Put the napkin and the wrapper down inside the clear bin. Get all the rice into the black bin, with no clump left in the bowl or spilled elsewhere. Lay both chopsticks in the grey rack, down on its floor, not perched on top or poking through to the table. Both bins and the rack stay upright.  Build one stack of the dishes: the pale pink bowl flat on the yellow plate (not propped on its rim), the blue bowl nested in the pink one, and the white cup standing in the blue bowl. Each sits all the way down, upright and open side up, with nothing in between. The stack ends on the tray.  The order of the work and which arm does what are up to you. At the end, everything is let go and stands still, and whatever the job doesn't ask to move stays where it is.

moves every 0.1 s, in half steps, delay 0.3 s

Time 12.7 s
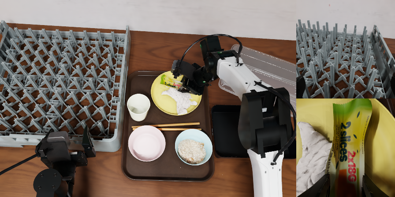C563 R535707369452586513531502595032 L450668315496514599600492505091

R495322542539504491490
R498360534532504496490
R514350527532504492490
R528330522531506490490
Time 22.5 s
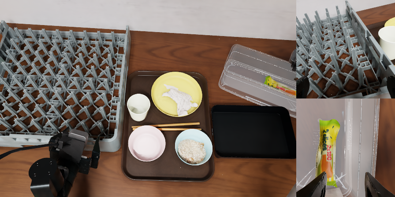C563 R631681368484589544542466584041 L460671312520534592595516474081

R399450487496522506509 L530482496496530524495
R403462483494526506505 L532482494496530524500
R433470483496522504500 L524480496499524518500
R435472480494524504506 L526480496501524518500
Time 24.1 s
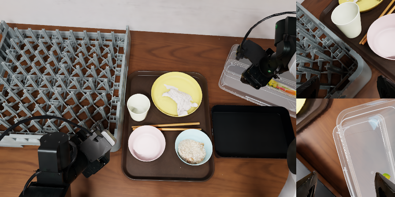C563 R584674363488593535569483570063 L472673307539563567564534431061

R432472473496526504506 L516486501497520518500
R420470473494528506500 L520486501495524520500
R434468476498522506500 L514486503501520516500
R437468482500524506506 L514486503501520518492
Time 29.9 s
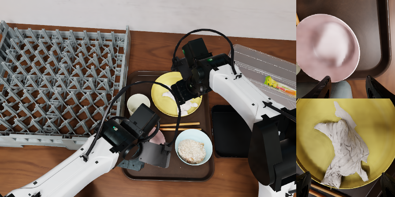C563 R536689353489597523590500544075 L497685301517597515479518404037

R493560519483502491500
R495546516494500496500
R495536516
R497540514498500498500
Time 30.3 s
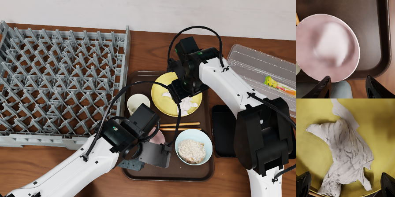C563 R534697355494599512590500544075 L497685301517597515479518404037

R500548506494500496500
R500550506494500496500
R498544506
R498540506
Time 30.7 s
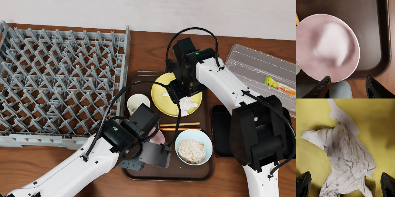C563 R534700357495599512590500544075 L497685301517597515479519404037

R500542502
R502548498494500496500
R504548494492500497500
R503546490490500497500
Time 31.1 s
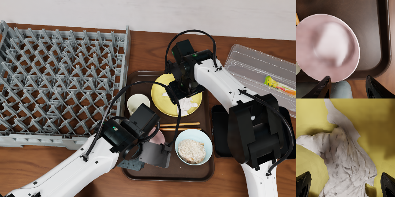C563 R534702358495599513590499544075 L497685301517597515479519404037

R503542490492500497500
R503540490492500497500
R503540490492500497500
R503538490492500497500
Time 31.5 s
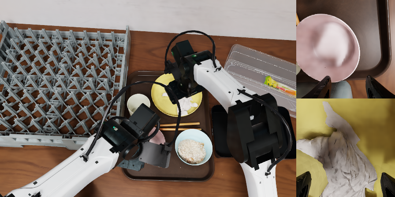C563 R533703359494599514590499544075 L497685301517597515479519404037

R505538490492500497500
R505538490490500497500
R505538490492500497500
R503538490492500497500
R503538490492500497500
R505536490492500497500
R503536490492500497500
R505536490492500497500
R503536490492500497500
R503536490492500497500
R503536492492500497500
R505536492492500497500
R505536492492500497500
R505536492492500497500
R503536492492500497500
R505536492492500497500
R503532492492500499500
R504524494494500498500
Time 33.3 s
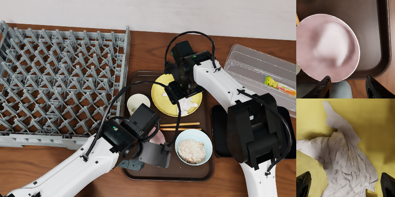C563 R533704359495599514590499544075 L497686301517597515479519404037

R504522494
R504522494
R504526494
R504530494
R504534494
R504538494494500498500
R503536492494500498500
R503532490494500498500
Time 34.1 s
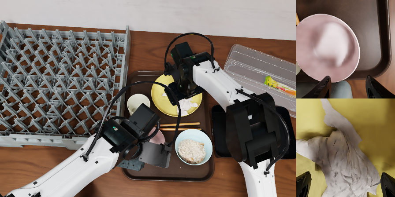C563 R533706358495599513590499544075 L497686301517597515479519404037

R503528492494500498500
R503526492494500498500
R504518494494500498500
R504510494494500498500
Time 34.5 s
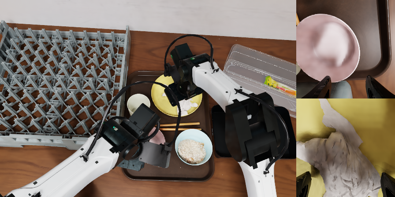C563 R533707358495599513590499544075 L497686301517597515479519404037

R504510494494500498461
R502510496496500498461
R500510500496500500482
R502510500
R500510500
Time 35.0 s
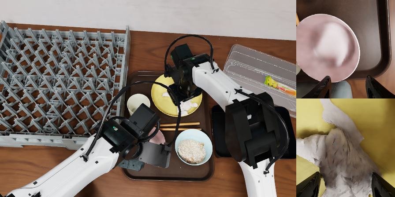C563 R534707358495599512590499544055 L497686301517597515479519404037

R500510500
R500510502498500500486
R500510502498500500486
R500510500498500500492
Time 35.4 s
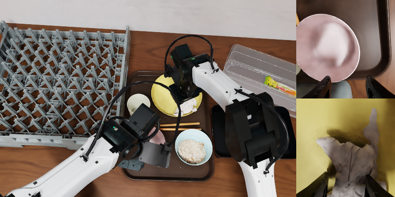C563 R534707357495599511590499544037 L497686301517597515479519404037

R502512498
R502512498
R502512498
R502512498
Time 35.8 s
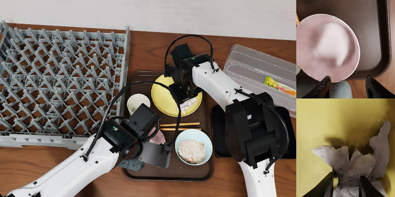C563 R534707358495599512590499544026 L497686301517597515479519404037

R502512498
R502512498
R502512498
R502512498
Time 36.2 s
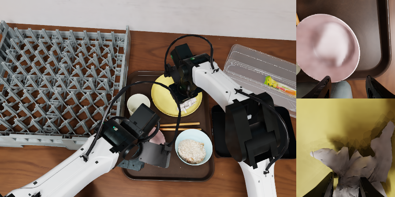C563 R534707358495599512590499544026 L497686301517597515479519404037

R502512498
R502510498
R502510498
R502510498
R502510498
R502510498
R502510498
R502510498
R502510498
R502510498
R502510498
R502510500
R502510500
R502508498
R502508498
R502490498
R502472498502498500500
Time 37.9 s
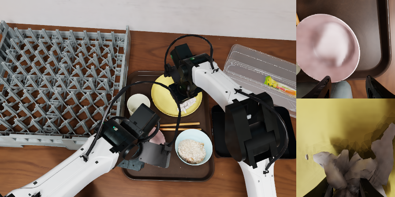C563 R533708358495599512590499544025 L497686301517597515479519404037

R500442500506496500500
R500414502510494501500
R499384508516492503500
R493384519520492505500
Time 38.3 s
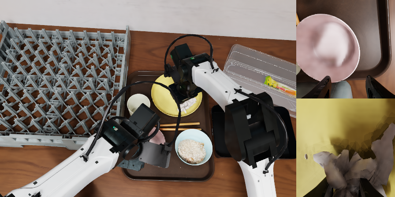C563 R534707357496599511590499544025 L497686301517597515479519404037

R490360529529490508500
R488344531531490508500
R490360527529492508500
R490354527531492508500
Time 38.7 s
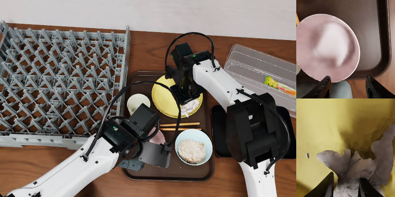C563 R535704354497600506589499546025 L497686301517597515479519404037

R491374521526492506500
R497362520528490506500
R503348522532488506500
R510332523534486506500
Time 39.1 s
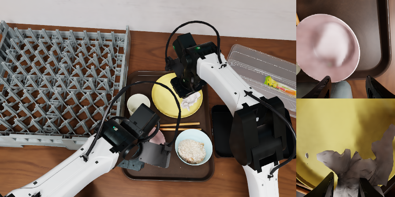C563 R534693356496599510588499548025 L497686301517597515479519404037

R507352522532488506500
R505378520528490506500
R533394520528486504500
R560396526530482502500
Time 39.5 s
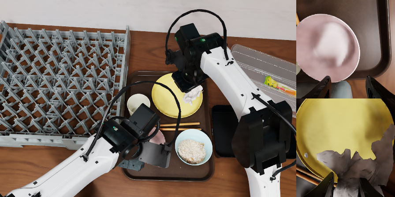C563 R534682357494599515585497553025 L497686301517597515479519404037

R578388531534478502500
R560396522530480502500
R557416514526476500500
R561436516524472498500
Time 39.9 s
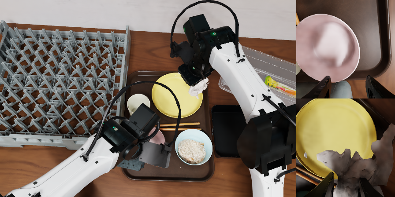C563 R540676360493598521582493557025 L497686301517597515479519404037

R569444515524470498500
R563442510522476498500
R563438512524474498500
R563436514526472498500
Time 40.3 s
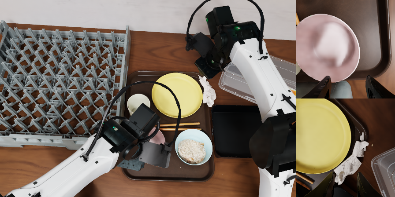C563 R550671365492596528577488563024 L497686301517597515479519404037

R567438515526468498500
R557438510524474498500
R559440512524474498500
R561442514524472498500
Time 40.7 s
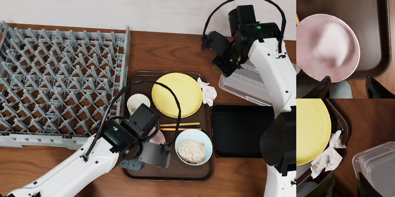C563 R563672369490594532570484569024 L497686301517597515479519404037

R565444518526468496500
R553446518524474496500
R556450522524472496500
R560454530526472496500
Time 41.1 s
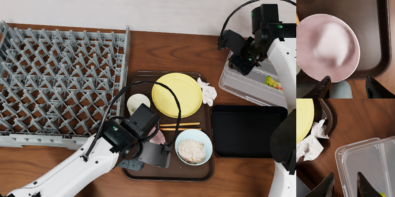C563 R575671371488593536563480575024 L497686301517597515479519404037

R565460536526468496500
R552466529520476497500
R546486525516476499500
R542500523512476501500
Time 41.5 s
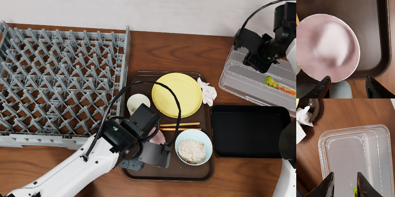C563 R586670374485590540555473579024 L497686301517597515479519404037

R534504522512476503500
R525522516506482504500 L506512498
R515530513502486506500 L512524495
R503536514499490508500 L515548489
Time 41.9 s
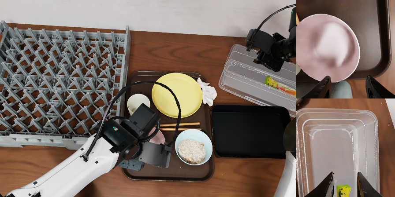C563 R595674378482589542548471583024 L497686301517597515479519404037

R497536512499492508500 L513562485
R497516510500496506500 L507552485
R499504510502496506500 L499540490
R501494514506498504500 L498528496
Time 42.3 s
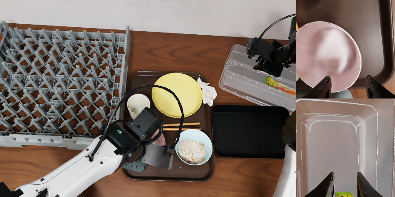C563 R598686379477591535544477587024 L500690300519597516478520405037

R501494514506498504500 L498526498
R503494512504498504500 L496524496
R503492514506498504500 L498520496
R503482512508498503500 L498514496
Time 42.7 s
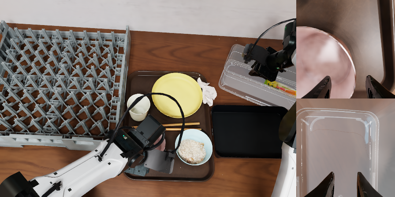C563 R598694378474592531544483588024 L501697299518597515478519404037

R503478512508498503500 L498512498
R503478512508498503500 L498514498
R501484514506498504500 L498516498
R501486512506498504500 L498516496
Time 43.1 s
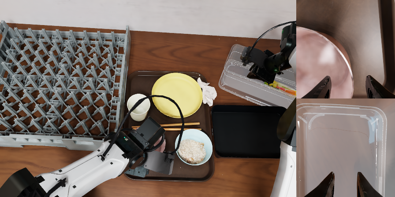C563 R598698378473592528545486588024 L500699299518597515478519404037

R503480512508498503500 L498512498
R503472512508498501500 L498508496
R503468512510498501500 L498506498
R503468512510498501500 L498504498
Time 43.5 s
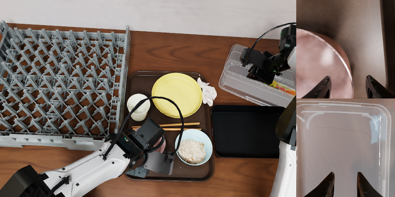C563 R598700379472592527545488589024 L501701299518597515478519404037

R501468510510498501500 L498504498
R501468510510498501500 L498504498
R501468510510498501500 L498504498
R501468510508498501500 L498504498
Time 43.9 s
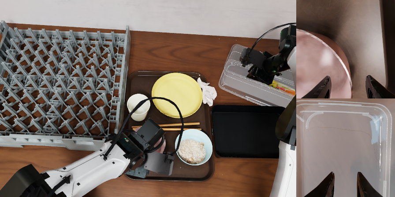C563 R598701379472592527545488589024 L500702299518597515478519404037

R501468510508498501500
R503468510508498501500
R503470508508498501500
R503472508508498501500
R503472508508498499500
R503472508508498499500
R503474508508498499500
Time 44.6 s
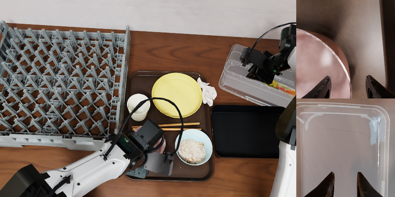C563 R598700379471592528545487589024 L500702299518597515479519404037

R503472508508498499500
R503472508506498500500
R501472508506500500500
R503472510508500499500
R503476508508500499500
R503476508506500500500
R500476504
R500476504
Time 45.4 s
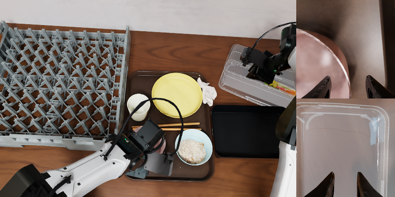C563 R598700379471592528544487589024 L500702299517597515479519404037

R500476506
R500476506
R500476506506500500500
R500476506
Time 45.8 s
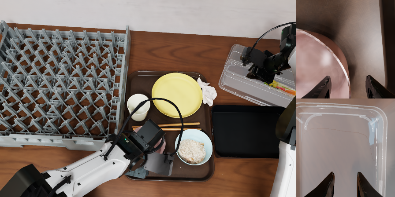C563 R598700380471592528544486589024 L500702299517597515479519404037

R500476504
R500476504
R500476504
R500476504
R500478504
R500476504
R500478504
R500478502
R500478504
R500478502
R500478502
R500478502
R500478502
R500478502
R500478502
R500478502
R500478502
R500478502
R500478502
R500478502
R500478502
R500480502
R500478502
R500478502
R500478502
R500478502
R500478502
R500480502
R500480502
R500480502
R500478504
R502478504
R502478504
R502478504
R502478504
R502478504
R502478504
R502478504
R502478504
R502480504
R500482502
R500490502
hold
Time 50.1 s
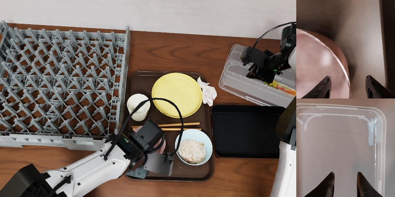C563 R598699380471591529544486589024 L500702299517597515479519404037

hold
hold
hold
hold
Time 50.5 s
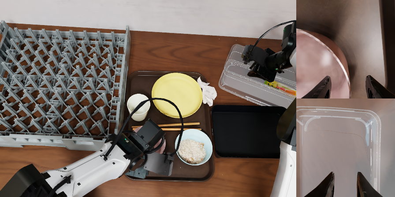C563 R598697380472591530544484588024 L500702299517597515479519404037

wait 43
R500486500504500500500
R500470502508500499500
R500428504518500499500
R500390502528500496500
R481376491527492488505
R463382481521486483505
R444432468504480474512
R421484461490474467510
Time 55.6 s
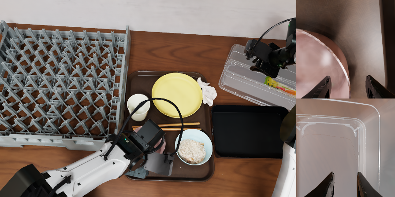C563 R598686382473588540544474586025 L500702299517597515479519404037

R439518464484480473505
R445528464482480469509
R449522457482478465509
R471514464488486469505
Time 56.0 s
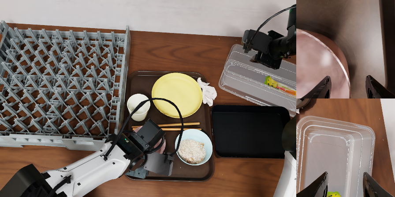C563 R589671379478588543531464588037 L500702299517597515479519404037

R456506465490480467510
R447502460487478463510
R463504464488484471500
R456502465488482469509
